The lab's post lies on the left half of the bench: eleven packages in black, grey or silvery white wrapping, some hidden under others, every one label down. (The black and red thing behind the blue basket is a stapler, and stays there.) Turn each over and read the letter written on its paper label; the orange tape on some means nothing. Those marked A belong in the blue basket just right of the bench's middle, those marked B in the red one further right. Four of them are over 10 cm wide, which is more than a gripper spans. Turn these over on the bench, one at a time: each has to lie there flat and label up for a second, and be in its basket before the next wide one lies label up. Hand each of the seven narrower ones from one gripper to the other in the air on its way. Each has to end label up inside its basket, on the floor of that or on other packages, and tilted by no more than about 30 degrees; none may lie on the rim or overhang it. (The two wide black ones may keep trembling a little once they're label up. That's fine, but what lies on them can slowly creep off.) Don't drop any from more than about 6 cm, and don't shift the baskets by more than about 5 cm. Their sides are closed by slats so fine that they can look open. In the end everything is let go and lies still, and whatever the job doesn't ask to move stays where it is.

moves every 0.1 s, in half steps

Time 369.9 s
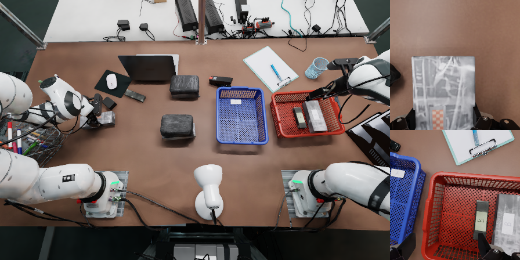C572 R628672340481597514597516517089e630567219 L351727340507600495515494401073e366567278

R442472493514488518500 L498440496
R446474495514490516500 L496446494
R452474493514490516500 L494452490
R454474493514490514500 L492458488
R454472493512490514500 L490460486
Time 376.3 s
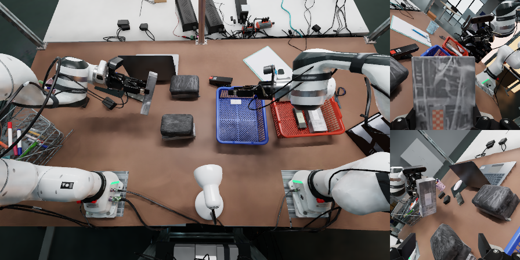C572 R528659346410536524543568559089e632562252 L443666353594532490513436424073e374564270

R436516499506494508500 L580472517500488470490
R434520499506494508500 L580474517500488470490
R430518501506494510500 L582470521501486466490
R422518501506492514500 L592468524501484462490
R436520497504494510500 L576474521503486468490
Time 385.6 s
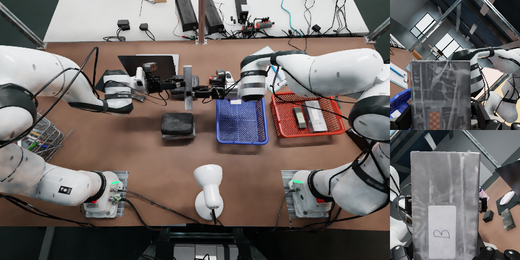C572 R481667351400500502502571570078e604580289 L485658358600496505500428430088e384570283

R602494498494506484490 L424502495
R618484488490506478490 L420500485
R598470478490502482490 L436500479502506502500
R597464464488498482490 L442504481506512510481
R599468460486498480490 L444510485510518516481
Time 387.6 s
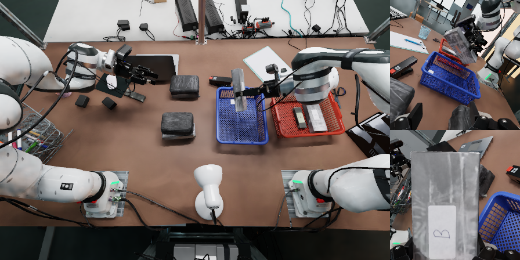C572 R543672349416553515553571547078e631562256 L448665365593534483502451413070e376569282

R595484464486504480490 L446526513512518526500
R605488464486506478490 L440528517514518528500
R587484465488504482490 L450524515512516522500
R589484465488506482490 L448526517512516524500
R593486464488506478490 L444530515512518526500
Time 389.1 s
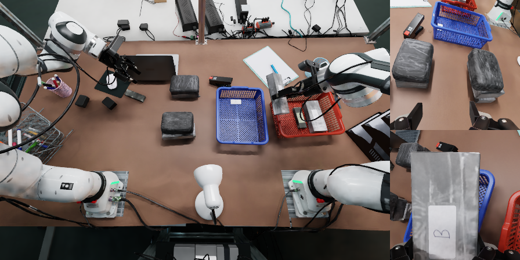C572 R589675344445583511582551525078e639563233 L422672373567571476496472404070e375569282

R587494461488508478490 L446536521514522520500
R591496459486508474490 L442542521516522524500
R603500458484508472490 L438548523518524526500
R585498461486508476490 L448542521514522522500
R587502463486508474490 L452544519514522522500
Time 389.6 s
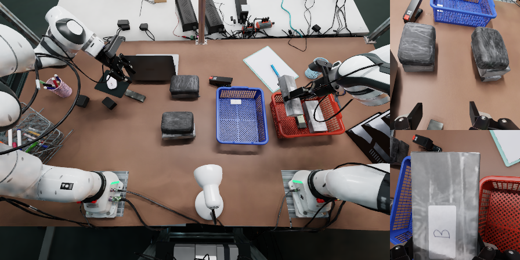C572 R604676342456589508589542519078e637564229 L414676376556580478491480402070e375569282

R591506461486508472490 L450550519514524524500
R601510462485510468490 L446556521516526526500
R585506465486510474490 L458550517512522522500
R579522467486510472490 L462558515512522524500
R573540467484510470490 L460564513514524526500
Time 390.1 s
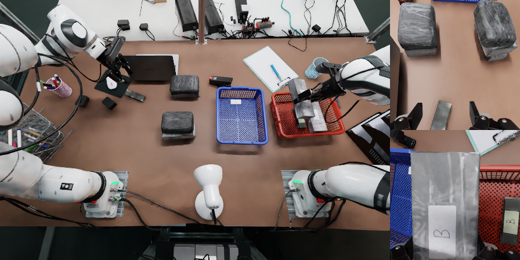C572 R618679339468595504594532512078e634564229 L407681379543588481485487402070e375569283

R577560467483510466490 L458574513516526528500
R560552473484508472490 L466562505512522522500
R544568481488506480490 L472564500512524522500
R530582486492504486490 L472568498512524524500
R524598488494502488490 L472574498514526528500
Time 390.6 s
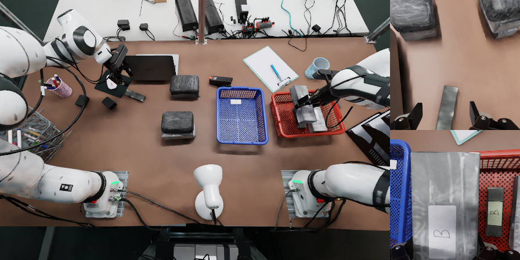C572 R624688337477597502597523508078e633563233 L403689381532594486479492403070e376570284

R518584486492502490490 L478566496510522522500
R506586488492500494490 L482574496512524526500
R496586490494498496490 L482582496516526530500
R490576492 L484578496516526530500
R486584490 L488584492516524530500
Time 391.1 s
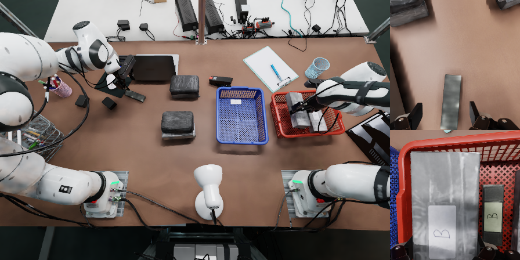C572 R626705337480598500598520505078e634562248 L401701382515599493468499405070e379571286

R486582490 L488582492514522530500
R486578490 L488578494514522530500
R490558490 L488558494508516522500
R490548490 L488552496504512516500
R492540492 L486544498502508510500
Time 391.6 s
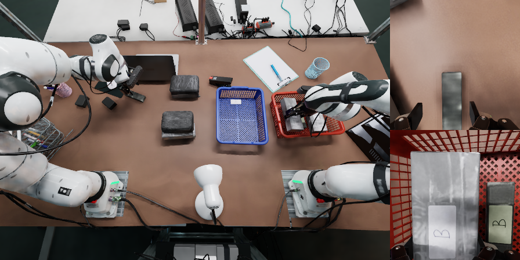C572 R625717336481598499598519505078e634563262 L402711381504600499460501408070e382573288

R490534496 L484544498500506510500
R490532496 L484542496500506508500
R490528498 L486540496500506508500
R490526498 L488538496500506508500
R490524500 L488536496500506508500
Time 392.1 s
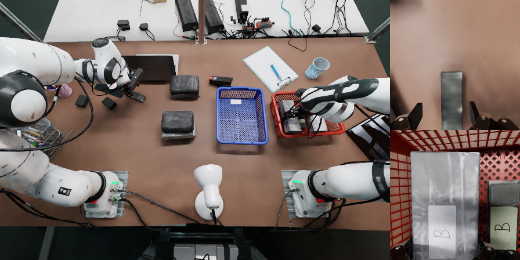C572 R625722335481598499598519505078e634564268 L401715382503600500460501408070e383574291

R490522500 L488536496498506508500
R490522500 L488536494498506508500
R490516500 L490530496500506508500
R490510498 L490526498500506508500
R490506498 L490522496500506508500
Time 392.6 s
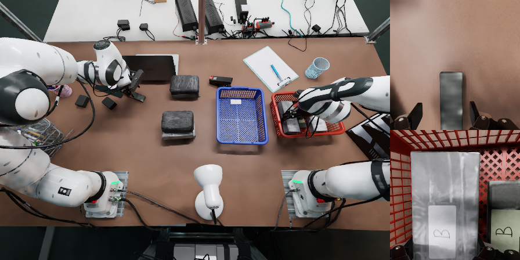C572 R625725335481598499598519505078e634565271 L401717382503600500460501408070e383575292

R488502498 L490518496500506508500
R488502498 L490518496500506508500
R488500498 L490518496498506506500
R490500498 L492516496498504506500
R494502498 L494514496
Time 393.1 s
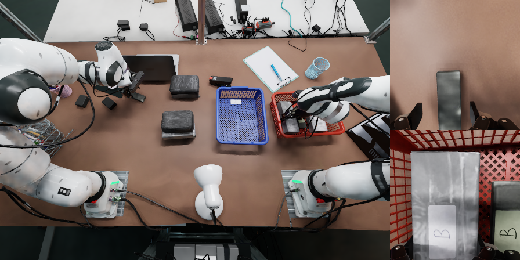C572 R624725335481598499598519506078e634565272 L400719381501600499458500409070e384576293

L496508500
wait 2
L500496502
L500496502
L500496502
L500496502
L502496502
L502496502
L500496502
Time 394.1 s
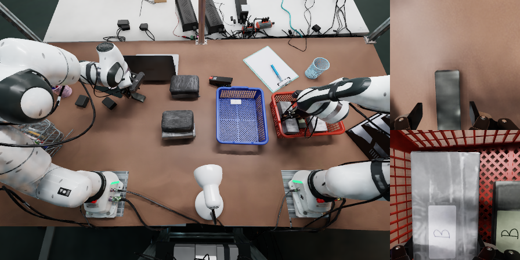C572 R624725335481598498598519507078e634565272 L400720381500600499458499409070e384576293

hold
hold
hold
hold
R502498500500500500514 L502510494
R502498500500500500511 L506522490500498500500
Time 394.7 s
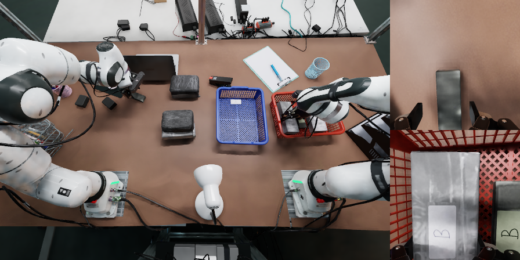C572 R624725335481598498598519507080e634565272 L400720381500600500458499409070e384576294

R502498500500500500511 L506534490
R502498500500500500508 L506546490
R506480500 L504554492
R510460498 L504558494
R516432498 L506552494
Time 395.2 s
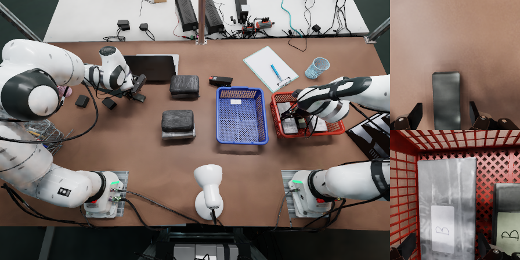C572 R623724336480598498598520507089e634565270 L400725381499600499459499409070e385578296

R522404496 L506544496
R524404494 L508532496
R526396490 L508522498
R528394484502504494500 L508514500
R530392482500504494500 L506510500
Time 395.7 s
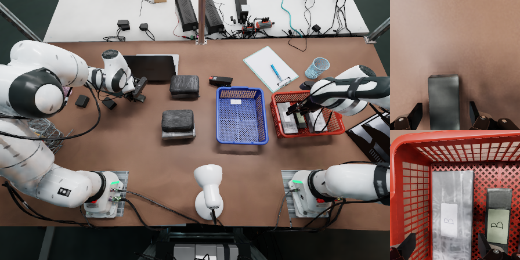C572 R625709338478598498597522508089e634562256 L400729380499600499459499409070e386580298

R528388482500504494481 L506510500
R524386482500504494481 L506510500
R520410484500504492482 L506510498
R518412484504502500500 L504510498500500498460
R518410484508500506500 L500508498500500498460
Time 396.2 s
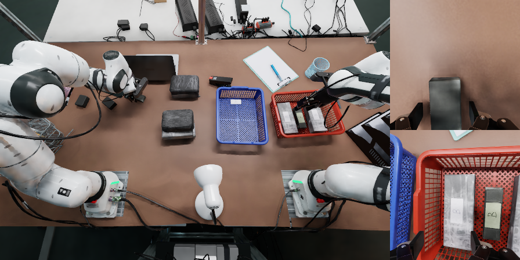C572 R626692338476597499597524509070e633562239 L401730380499600500458499409059e386581299

R520426484506500508500 L498504498500498498460
R504418488510496512500 L498500500500498498460
R488414490512494516500 L498492498500498498460
R482428490510494516500 L498492498500498498460
R456432493512494520500 L500474498500500498460
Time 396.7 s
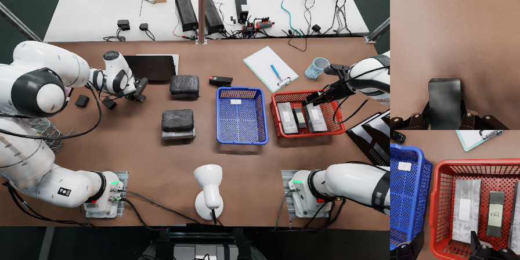C572 R626679338467594503594532513070e634564229 L401730380499600500459500409042e386581299

R432436495512492524500 L500456498
R414446497512492524500 L500426498
R410456497512492524500 L500400496
R424466495510492520500 L498396490
R424476495512492520500 L508390484490492488490
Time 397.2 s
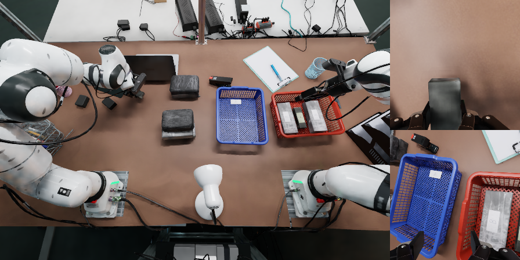C572 R611671339453588507587545521070e637565224 L401721382500600501459501409042e384577295

R418482497512494522500 L516390478482486478490
R434486497510496518500 L518412478480484478490
R432492495512496518500 L524412484480486472490
R426496497512496520500 L532410485479484468490
R440500497510496518500 L532424487480488470490
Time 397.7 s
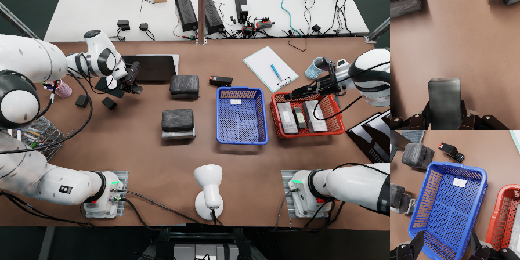C572 R596667340441580510579555529070e640565225 L404707379514599491472495404042e380572288

R434502497510496518500 L536414489481488468490
R428502501510494520500 L542406487479486464490
R440504501508496516500 L538418489483490468490
R434508503508496516500 L544412487483488466490
R426510507508494518500 L552408483481486462490
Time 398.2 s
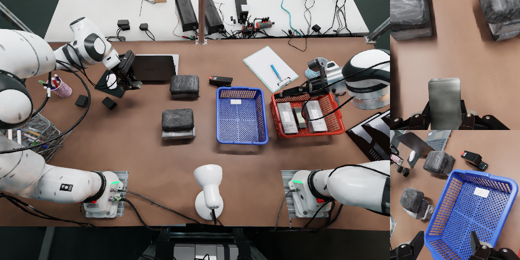C572 R582665341430570513569563536070e643565227 L409695378531593481482487403042e378571287

R440512507506496514500 L550420483485490466490
R434514507506494514500 L556418481485488466490
R428510511506494518500 L566416479483486462490
R438508513506496514500 L560426479485488468490
R432508517506494516500 L564424477483484466490
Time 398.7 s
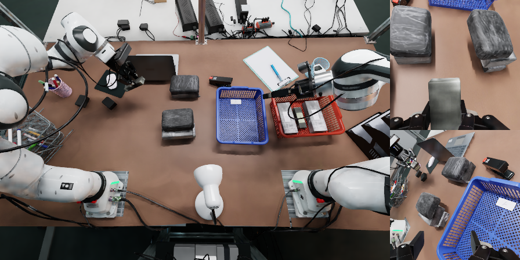C572 R568664341421559513559569543070e644564233 L417685374549583476489478403042e376571286

R426508519508494516500 L574424475481480464490
R438508517506494514500 L566432477485484468490
R432510515506494514500 L572434475483482468490
R422508517506494518500 L579434469481480464490
R434508513506494514500 L568440471483484468490
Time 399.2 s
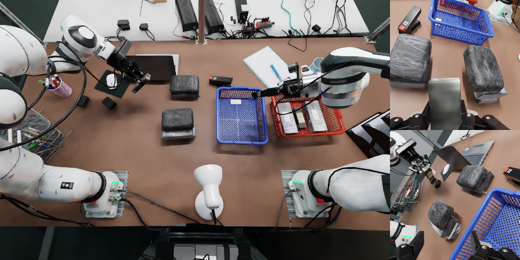C572 R556663343414549514549572549070e642562241 L428678372565572474495470405042e376570285

R428510513506492516500 L571444465483482468490
R420508513506492518500 L577444461481480464490
R432508511504492516500 L567448465482482470490
R426510511506492516500 L571446461483480468490
R418510513506490518500 L577440459481478464490
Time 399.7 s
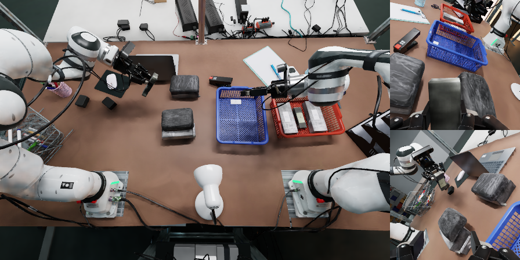C572 R542661345407536512536574556070e636562252 L442673368580554474500458409042e376570285

R430510509506492514500 L565442463485480468490
R422514509506492516500 L567442461483480468490
R414514509506492518500 L571438461481478466490
R426514505504492514500 L561440467484482470490
R420518507504490514500 L567442465485480468490
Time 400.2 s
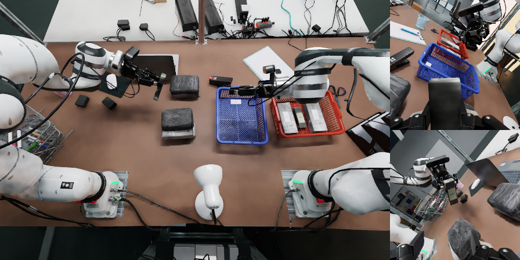C572 R528660346403523510524575562070e629563262 L454669363591536479502446416042e377570284

R414516509506490516500 L573438467483478466490
R426516507506492514500 L562444471486480470490
R420522505506490516500 L569446469484480470490
R412524505506490518500 L574444471483478466490
R426522503504492516500 L564448475486480470490
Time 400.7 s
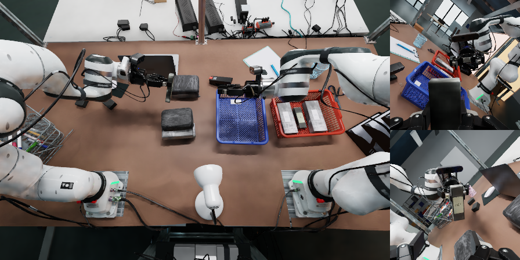C572 R514660348401510507512573568070e621567272 L467664359598518488502435424042e379569283

R422528505504490514500 L566454477488480470490
R424528503504490514500 L564458483488480472490
R426526503504492514500 L562460487490480472490
R444524501502494510500 L546466491496486478490
R452524499500494504500 L540472495502490484490
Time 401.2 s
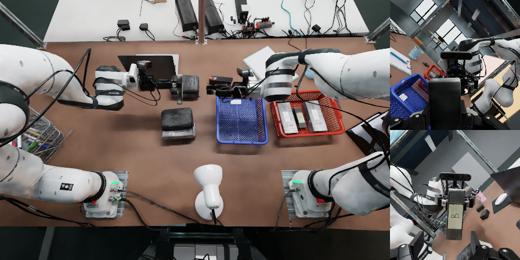C572 R503663350400500503502570571070e613572281 L478661356600505496501427432042e381569282

R458520497 L534476501506494488490
R460516495 L534478505508494490490
R462514493 L534480507508496492490
R468516493 L534482509508496492490
R470520494 L534482513508494494490
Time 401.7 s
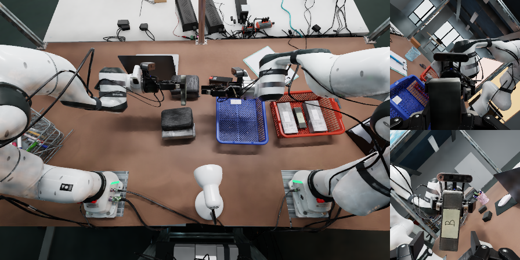C572 R497663350400498502500570572070e610574284 L482660354600502496499426433042e382570282

R472522496 L534484517510494494490
R472522496 L534484517510494494490
R474522494 L532482517510494494490
R480520494 L526484518510494494490
R486520492 L522484518510496494490
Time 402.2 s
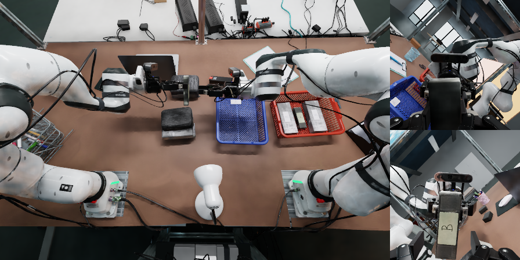C572 R494664351400498501500570572070e609576285 L485660354600502497499426433042e383570283

R490518492 L518484518510496494490
R490518492 L516484518508496496490
R492514494 L516484516508496496490
R494508496 L516482516508496496490
R496504498 L514484514508496496490
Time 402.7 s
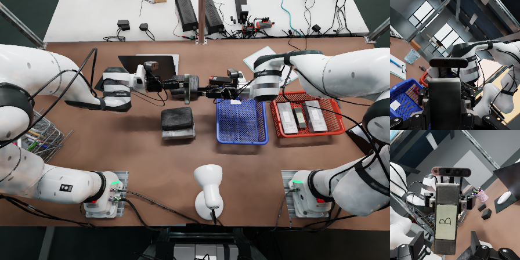C572 R493666350400500501501570571070e608576285 L486659355600501497499428431042e383570283

L510490510506496496490
L504498506
L498502504
L496502502
L496500502
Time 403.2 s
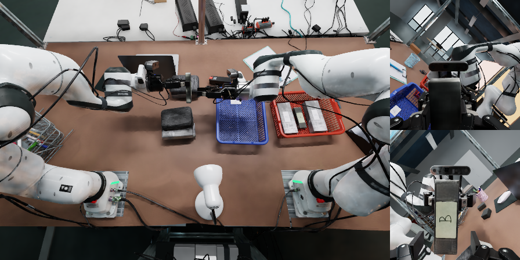C572 R493666350400500501501570571070e608576285 L487658356600500499499429429042e384570283

hold
hold
L500496498
L500496498
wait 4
R502528512500500490460 L476490498
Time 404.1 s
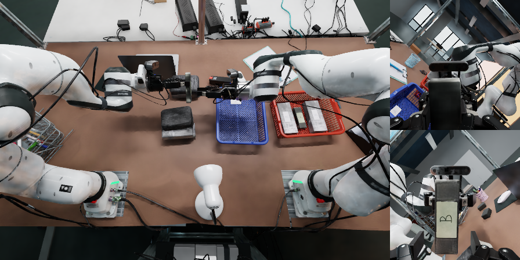C572 R493666350400500501501571571070e608576285 L487658356600500499499429429042e384570283

R502556524500500478460 L454480499
R500562526500500476460 L446480497
R492576526500496470460 L430476491
R486588526501494466464 L420474481498504504490
R486580522501492468471 L424476473498506506490
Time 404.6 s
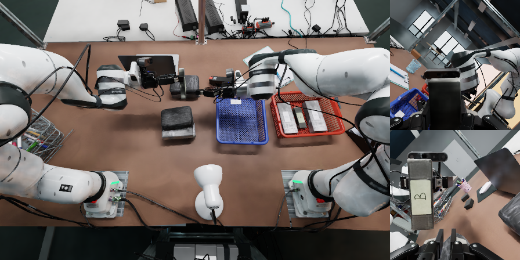C572 R493677355402517505515570570008e605578287 L479654360600497501499430428042e382569282

R472580520501492468485 L418474471496506506490
R458582519501492464500 L417474469496506506490
R458572515501492468500 L425478469494506506490
R444566511501494466500 L423478469494506506490
R434564509501494466500 L421478469494506506490
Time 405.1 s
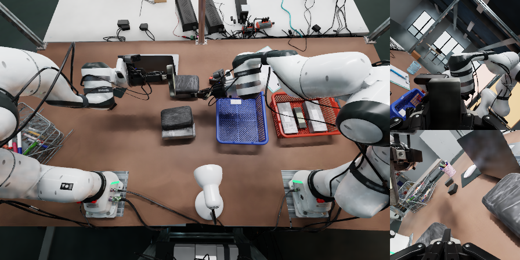C572 R485689358407537503529567569000e598584289 L467650360600497501498431428042e378567277

R442556509503494468500 L429482469494506508490
R432554507503494468500 L447488469494506508490
R426556509503494464500 L466494469494504506490
R436550511503494468500 L481500468494506506490
R428548511504496478500 L485504468494506506490
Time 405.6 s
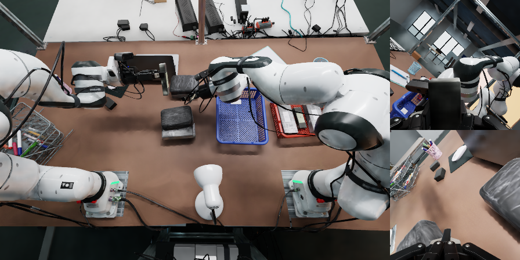C572 R472697357416554502541561568000e588590289 L461647360600497501499431428042e376566274

R424552513504496488500 L484504470494506506490
R438550515504496494500 L484504470494506506490
R460542499504496496500 L486500476494504506490
R480528482504496496500 L490498484
R493514462504496496500 L496498490
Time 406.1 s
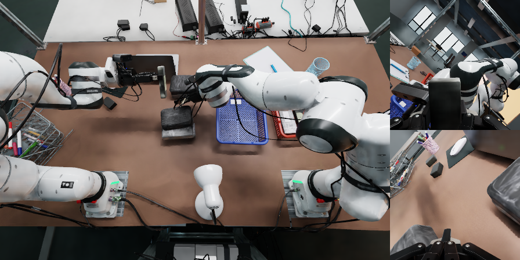C572 R463704355418557501542560568000e581598289 L459648357600500499499429430042e376565272

R497500450 L500498494
R501496444 L502502500
R509496444504496498500 L502504504
R515494450506496498500 L502506506
R519492460506494500500 L502506506
